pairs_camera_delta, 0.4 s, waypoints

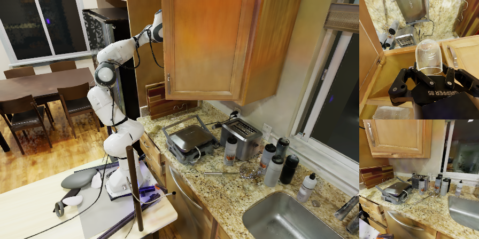R 90 -400 1370, 58 58 57, -29 -51 81, 74. Camera 1085, 0 -84 -54

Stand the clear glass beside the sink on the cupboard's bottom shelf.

position x=+122 y=+33 z=+58 rotation rx=+0.5 ry=+6.5 rz=+3.4 grip=-40
